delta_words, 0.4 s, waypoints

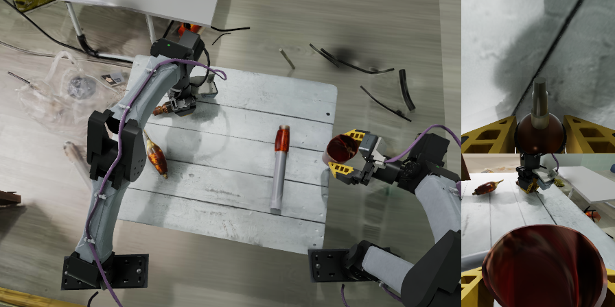R 268 737 211, -84 29 46, 46 -7 88, 65. L -126 862 388, -6 100 -1, 33 1 -94, 33. Camera 874, 1 96 27, 100 -1 0

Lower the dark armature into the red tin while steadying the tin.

R left 63 up 1 away 9 tipnear 1 ccw 3 tipright 2 close 41 L right 3 up 36 near 11 tipaway 3 cw 1 tipright 3 close 33
